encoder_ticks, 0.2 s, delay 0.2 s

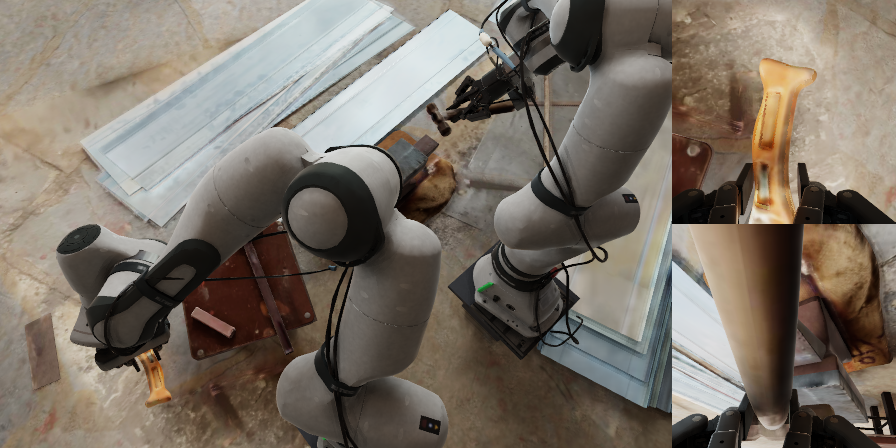R joints -33 15 -15 -132 52 118 28, 410 -480 279, 34 58 -74, -90 43 -7, 33. L joints -55 40 80 -139 -27 132 -129, 361 512 284, -30 22 -93, 11 97 20, 40. Camera -11 314 1221, 35 -30 -89, -64 -77 1
1678,2223,1874,541,2645,3395,2364,33,1417,2503,2959,470,1738,3548,578,40

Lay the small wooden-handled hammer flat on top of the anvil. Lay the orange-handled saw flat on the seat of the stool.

1769,2168,1932,498,2554,3395,2400,0,1301,2466,2964,477,1648,3470,410,0
